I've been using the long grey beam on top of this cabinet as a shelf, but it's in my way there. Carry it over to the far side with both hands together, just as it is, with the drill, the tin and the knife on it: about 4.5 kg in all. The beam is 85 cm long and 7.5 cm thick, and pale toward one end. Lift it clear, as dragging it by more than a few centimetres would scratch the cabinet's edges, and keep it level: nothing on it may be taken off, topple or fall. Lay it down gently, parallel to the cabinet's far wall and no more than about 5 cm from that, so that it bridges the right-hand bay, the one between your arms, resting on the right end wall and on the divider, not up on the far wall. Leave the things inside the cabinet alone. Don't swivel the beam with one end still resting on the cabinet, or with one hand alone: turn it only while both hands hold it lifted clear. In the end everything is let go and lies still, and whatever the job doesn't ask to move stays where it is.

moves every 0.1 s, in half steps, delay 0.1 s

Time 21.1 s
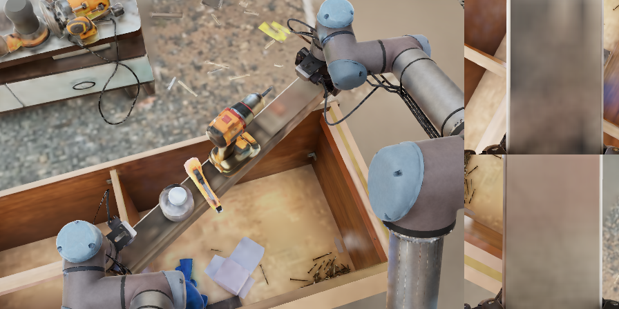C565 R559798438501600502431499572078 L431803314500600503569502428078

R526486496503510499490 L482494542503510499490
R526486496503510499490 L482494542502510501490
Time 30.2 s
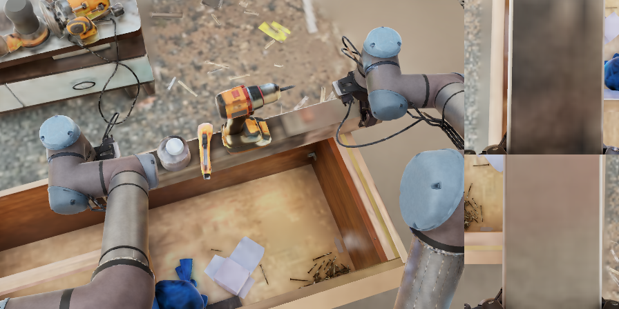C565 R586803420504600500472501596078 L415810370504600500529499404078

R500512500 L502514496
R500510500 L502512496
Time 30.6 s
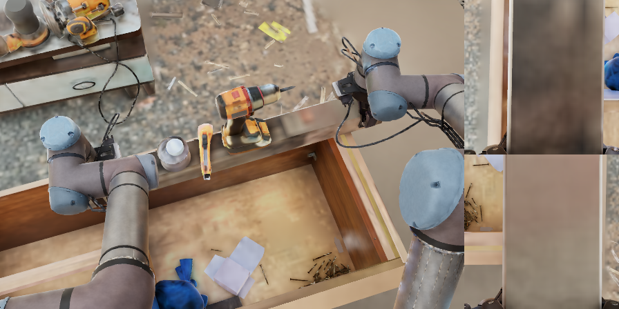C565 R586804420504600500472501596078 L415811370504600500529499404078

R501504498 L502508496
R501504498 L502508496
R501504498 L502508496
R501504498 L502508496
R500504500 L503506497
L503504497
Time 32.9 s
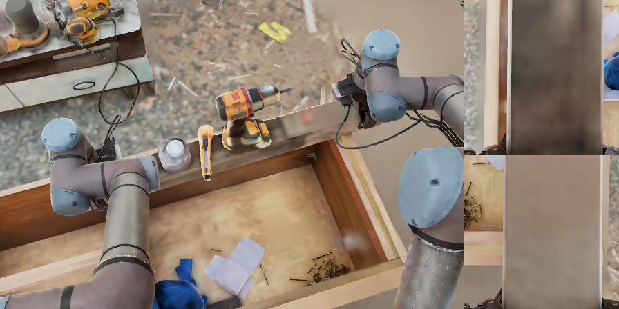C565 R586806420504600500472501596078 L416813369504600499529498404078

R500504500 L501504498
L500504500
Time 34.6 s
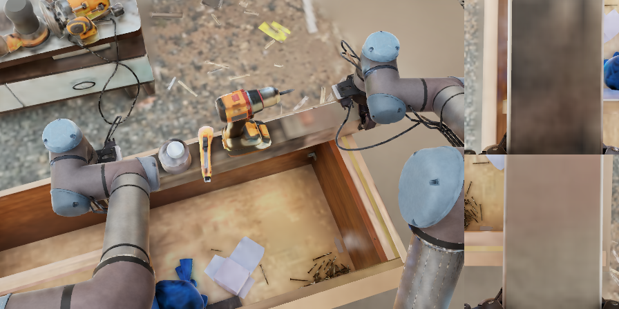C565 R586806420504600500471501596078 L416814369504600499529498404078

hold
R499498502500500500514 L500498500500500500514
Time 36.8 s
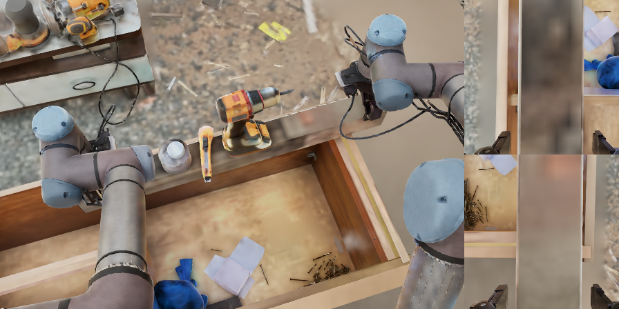C565 R586791420504600500471501596087 L415799369505600499529497404087

R497454501 L498448504
R497474501 L499468502
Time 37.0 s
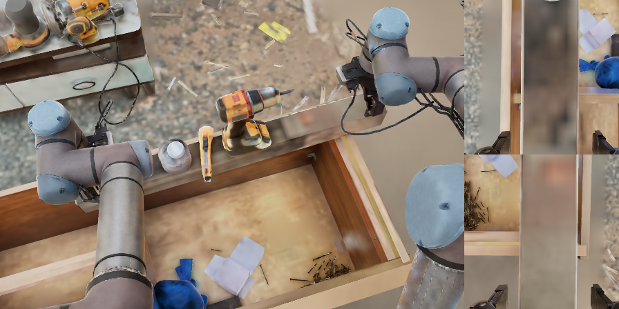C565 R585787420504600500471501596087 L415795369505600499529497404087

R499486502 L499480502
R499492502 L499488502
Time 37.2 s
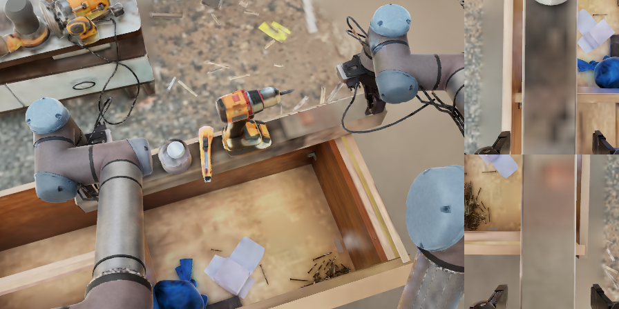C565 R585785420504600500471501596087 L415793369505600499529497404087

R499494502 L499492502
R499496502 L499496502
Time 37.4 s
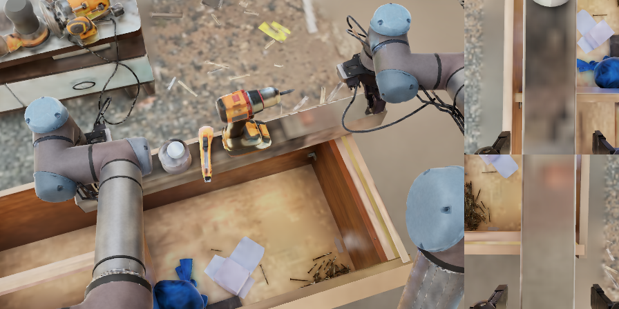C565 R585784420504600500471501596087 L415792369505600499529498404087

hold
hold
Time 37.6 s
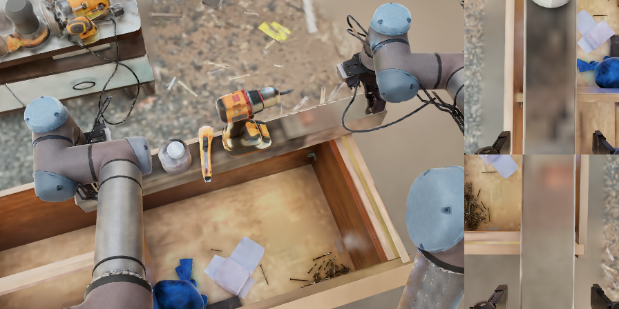C565 R585784420504600500471501596087 L415791369504600499529498404087

hold
hold
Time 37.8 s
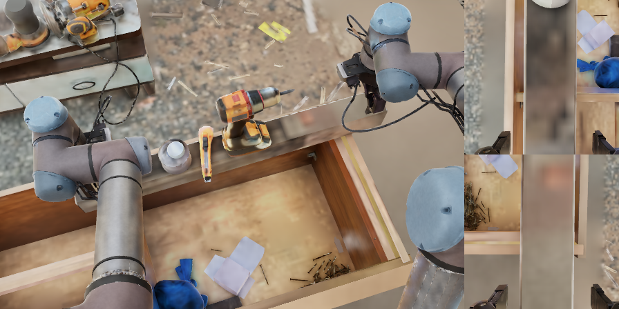C565 R585784420504600500471501596087 L415791369504600499529498404087

hold
hold
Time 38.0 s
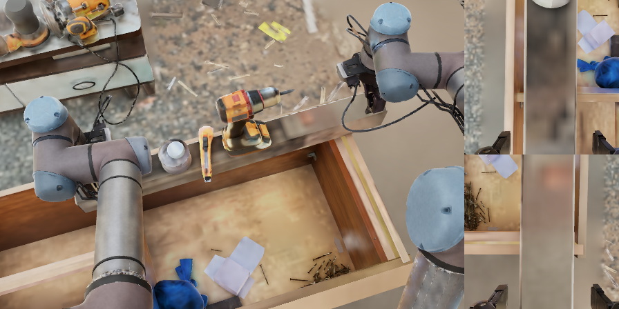C565 R585784420504600500471501596087 L415791369504600499529498404087

hold
hold
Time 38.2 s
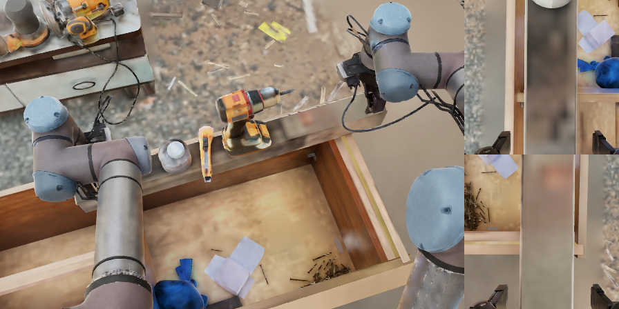C565 R585784420504600500471501596087 L415791370504600500529498404087

hold
hold
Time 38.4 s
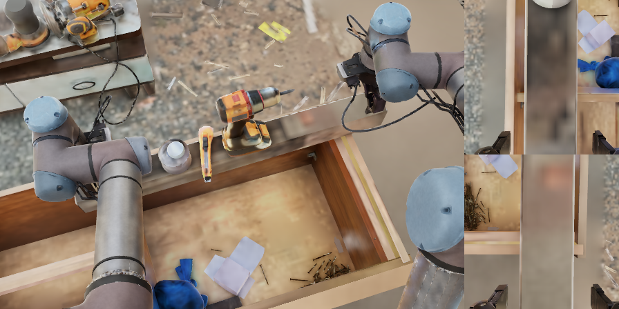C565 R585784420504600500471501596087 L415791370504600500529498404087

hold
hold
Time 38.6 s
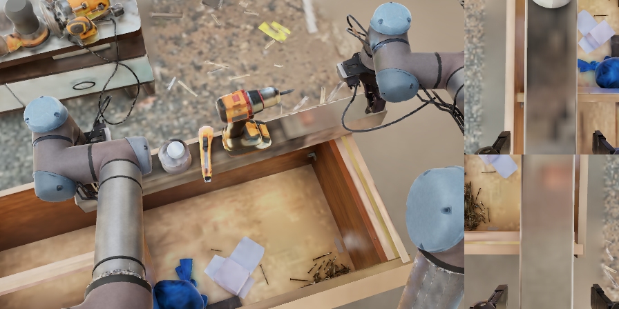C565 R585784421504600500471501596087 L415791370504600499529498404087

hold
hold
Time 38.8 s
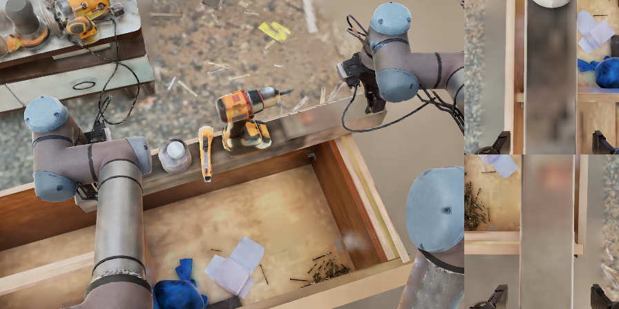C565 R585784421504600500471501596087 L415791370504600499529498404087

done
